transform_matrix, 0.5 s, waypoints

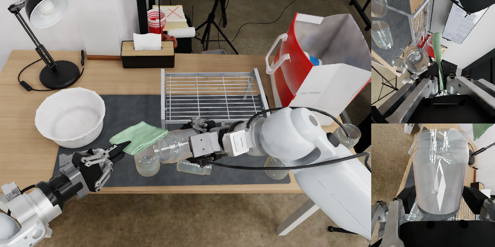R 529 -24 241, 36 62 -70, 81 18 57, 75. L 478 104 326, 70 -70 -16, 40 20 90, 6. Camera 153 14 857, 58 -6 -81, -5 -100 4
right matrix: -0.475 0.805 0.355 0.529 0.766 0.179 0.618 -0.024 0.434 0.565 -0.701 0.241; gripper: 0.075
left matrix: 0.595 0.398 0.698 0.478 0.688 0.197 -0.698 0.104 -0.415 0.896 -0.157 0.326; gripper: 0.006

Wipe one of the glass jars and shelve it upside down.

right matrix: -0.647 0.705 0.292 0.539 0.747 0.506 0.432 -0.004 0.156 0.497 -0.853 0.258; gripper: 0.035
left matrix: 0.597 0.398 0.696 0.477 0.686 0.197 -0.701 0.103 -0.416 0.896 -0.155 0.326; gripper: 0.000
